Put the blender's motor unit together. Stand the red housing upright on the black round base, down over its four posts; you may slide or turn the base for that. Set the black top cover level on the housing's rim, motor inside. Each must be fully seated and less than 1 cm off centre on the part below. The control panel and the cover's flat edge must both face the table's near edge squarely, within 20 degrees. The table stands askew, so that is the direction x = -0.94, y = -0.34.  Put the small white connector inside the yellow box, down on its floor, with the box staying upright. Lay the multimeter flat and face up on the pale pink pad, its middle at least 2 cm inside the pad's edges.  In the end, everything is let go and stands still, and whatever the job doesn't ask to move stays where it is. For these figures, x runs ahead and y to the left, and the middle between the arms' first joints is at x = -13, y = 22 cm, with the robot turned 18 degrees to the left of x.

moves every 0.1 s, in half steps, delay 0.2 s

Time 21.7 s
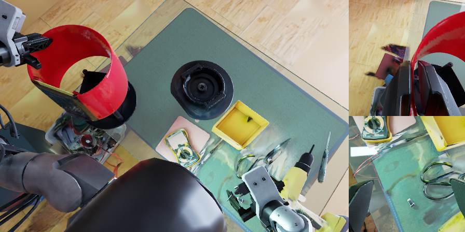C574 R541655255476585547589500545081e555601192 L426621334539563567587499451008e413607265

hold
hold
hold
L500518500
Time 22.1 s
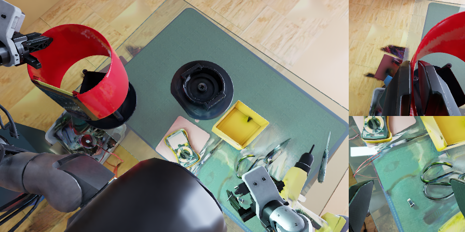C574 R541655255476585547589500545081e555601192 L427621334540562567587498450008e413608265

L501534502
L504558502
L506570503500506500493
L508574507501512502493
L510570510500516504493
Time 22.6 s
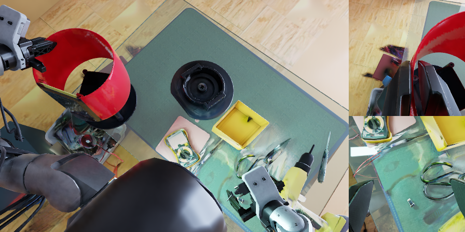C574 R541655255476585547589500545081e555601192 L427627334541561568587496451008e414611264

L510568510500518504493
L510568510499518503493
L508566507501516502493
L507564505501512502493
